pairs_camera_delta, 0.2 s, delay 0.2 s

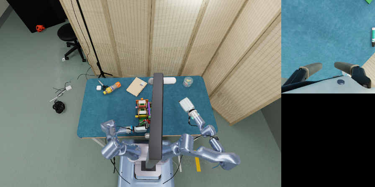R 357 104 1240, 5 19 98, -56 -81 18, 23, tips -6 73 133, -4 120 140, -12 86 85, -30 86 81, -49 91 78. L 44 274 1392, 39 -62 68, 92 34 -21, 28, tips -8 70 134, -6 122 142, 5 86 85, 23 87 81, 41 93 78. Camera 1403, -1 -49 -87

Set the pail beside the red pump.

R: position x=+0 y=+0 z=+0 grip=+4 thumb thumb_x=+0 thumb_y=+0 thumb_z=+0 index index_x=+0 index_y=+0 index_z=+0 ring ring_x=+0 ring_y=+0 ring_z=+0 little little_x=+0 little_y=+0 little_z=+0 | L: position x=-1 y=-2 z=+0 rotation rx=+0.1 ry=-0.2 rz=-0.3 grip=-28 thumb thumb_x=+0 thumb_y=+0 thumb_z=+0 index index_x=+0 index_y=+0 index_z=+0 middle middle_x=+0 middle_y=+0 middle_z=+0
